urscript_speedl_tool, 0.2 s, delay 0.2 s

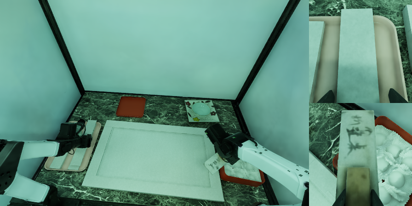R 366 683 354, 51 77 39, 55 5 -83, 29. L -387 788 477, 4 76 65, 100 -1 -5, 72. Camera 817, 1 72 70, 100 -1 0

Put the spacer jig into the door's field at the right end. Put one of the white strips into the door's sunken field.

speedl(in_tool([0.000, 0.000, 0.000, 0.00, 0.00, 0.00]), a=5) # right
rq_move(208) # right
speedl(in_tool([-0.003, 0.001, 0.001, 0.00, 0.00, 0.00]), a=5) # left
rq_move(62) # left
